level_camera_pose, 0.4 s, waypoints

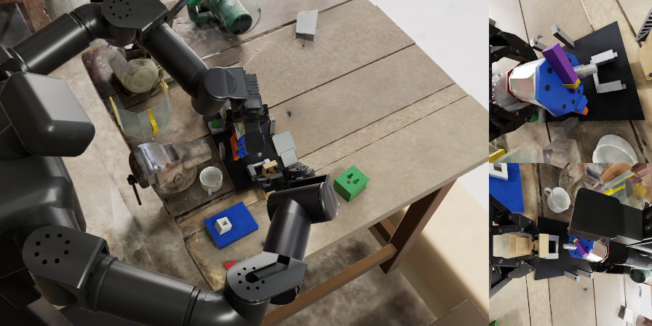R 69 1138 699, -28 76 59, 91 1 42, 35. L 9 1146 883, -2 92 39, -99 5 -15, 72. Camera 1211, 0 84 55, 100 0 0
R517784425472576559591501542035 L502786471498592539401505485072

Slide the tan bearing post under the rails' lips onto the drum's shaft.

R516785428474575560592500540000 L502786471497592538401503485031
